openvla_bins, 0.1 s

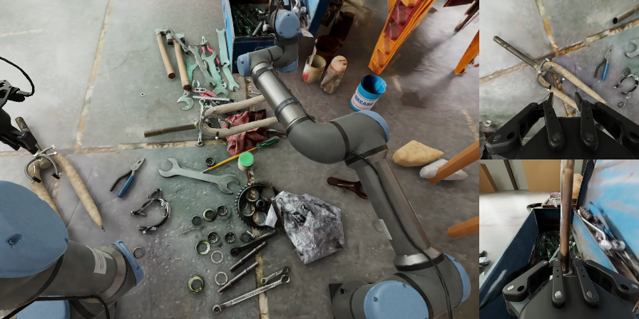R 132 -600 1138, -8 -55 83, 100 -5 6, 19. L -612 -32 786, -3 48 88, 97 22 -8, 48. Camera 880, 4 -47 -88

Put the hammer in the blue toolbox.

128 128 129 128 128 128 0 128 128 128 128 128 128 140
